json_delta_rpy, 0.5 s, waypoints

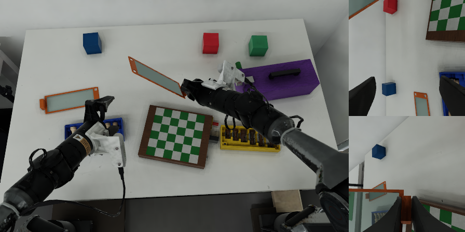R 356 -45 157, 56 55 -62, -8 -71 -70, 11. L 285 155 158, 75 -38 -55, -59 1 -81, 82. Camera 0 -1 853, 37 -1 -93, -3 -100 0

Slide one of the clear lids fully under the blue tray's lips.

{"right": {"position": {"x": -49.7, "y": 8.2, "z": 45.9}, "rotation": {"roll": 23.8, "pitch": 14.9, "yaw": 7.8}, "grip": 0.00}, "left": {"position": {"x": -0.8, "y": -32.3, "z": 47.2}, "rotation": {"roll": -27.7, "pitch": 3.9, "yaw": 3.7}, "grip": 0.93}}
